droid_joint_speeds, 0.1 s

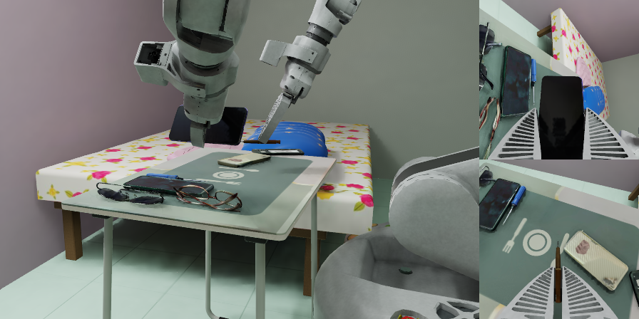R joints 58 -22 -139 -120 142 7 -44, 482 -4 80, 42 16 -89, 37 -93 1, 9. L joints -6 80 83 -81 -117 46 -34, 518 243 139, 38 -79 -49, -1 -53 85, 73. Camera 187 941 235, 35 -92 -21, -93 -36 1

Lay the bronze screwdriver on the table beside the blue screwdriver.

[-0.03, 0.09, 0.07, 0.17, 0.07, -0.09, 0.02, 1.00, 0.02, -0.03, 0.01, 0.12, 0.06, 0.04, -0.20, 0.59]
